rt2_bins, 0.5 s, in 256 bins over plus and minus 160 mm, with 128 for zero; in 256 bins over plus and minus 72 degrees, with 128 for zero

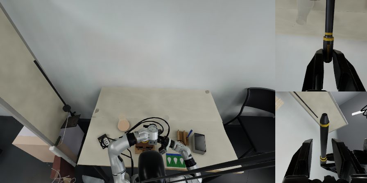R 265 -45 227, 29 93 21, -79 11 60, 28. L 308 -37 296, 69 -10 -72, 8 100 -6, 13. Camera -116 59 1077, 68 0 -73, -1 -100 -1

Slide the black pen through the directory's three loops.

0 124 115 124 129 129 128 170 128 128 128 128 128 128 255
